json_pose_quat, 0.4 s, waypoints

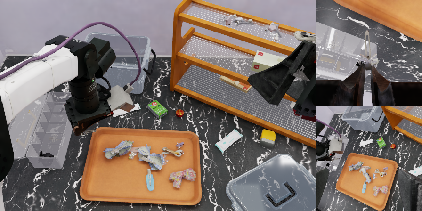R 261 -205 362, 88 43 -21, 28 -82 -49, 92. L 328 198 120, 4 4 -100, -91 -41 -5, 7. Camera -115 -3 734, 65 0 -76, 1 -100 0
{"right": {"position": [0.261, -0.205, 0.362], "rotation": [0.296, -0.778, 0.030, -0.553], "gripper": 0.092}, "left": {"position": [0.328, 0.198, 0.120], "rotation": [0.027, -0.839, 0.543, -0.006], "gripper": 0.007}}

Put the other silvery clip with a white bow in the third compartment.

{"right": {"rotation": [0.296, -0.778, 0.029, -0.553]}, "left": {"position": [0.372, 0.279, 0.125], "rotation": [0.029, -0.726, 0.686, 0.026], "gripper": 0.000}}
